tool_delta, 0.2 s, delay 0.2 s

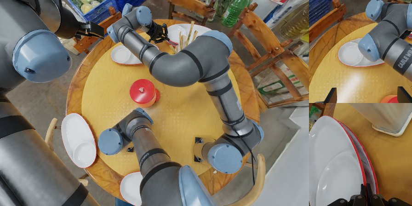R 52 701 622, 73 68 2, -57 63 -53, 5. L -251 354 341, 7 88 47, 99 -2 -11, 87. Camera 767, -6 97 23, 100 6 0

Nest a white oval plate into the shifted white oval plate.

R498504505499501500522
